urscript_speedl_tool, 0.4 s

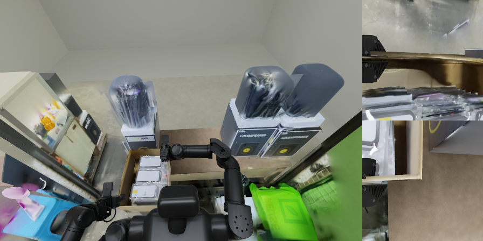R -119 1056 533, -1 96 28, 100 0 4, 7. L -424 1084 282, -1 91 42, 100 -1 4, 7. Camera 1329, -2 75 66, 100 3 0

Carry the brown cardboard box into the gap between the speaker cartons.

speedl(in_tool([-0.007, 0.123, -0.002, -0.01, 0.00, 0.07]), a=5) # right
rq_move(255) # right
speedl(in_tool([0.011, 0.109, 0.007, -0.03, 0.00, 0.06]), a=5) # left
rq_move(255) # left
